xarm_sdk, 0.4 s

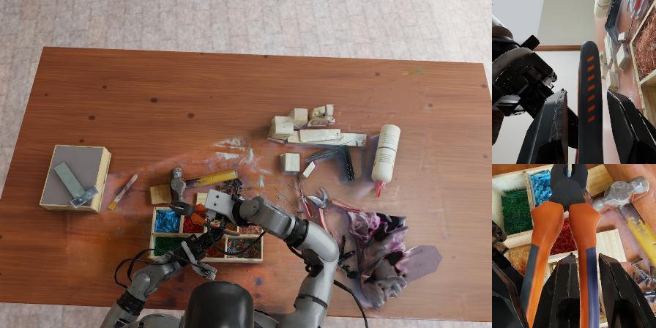R 290 63 143, 14 68 -72, 98 -21 0, 17. L 240 38 139, 59 -81 0, -1 -1 -100, 30. Camera 67 -22 1092, 35 1 -94, 5 -100 1
right.set_servo_cartesian([290.5, 62.5, 143.1, -179.9, -43.7, 77.9])
right.set_gripper_position(178)
left.set_servo_cartesian([239.7, 37.8, 138.6, -90.1, -0.8, -143.8])
left.set_gripper_position(318)

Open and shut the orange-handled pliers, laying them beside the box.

right.set_servo_cartesian([290.5, 62.3, 142.6, -179.8, -43.7, 77.9])
right.set_gripper_position(0)
left.set_servo_cartesian([242.4, 35.1, 136.4, -90.5, -0.9, -144.0])
left.set_gripper_position(0)
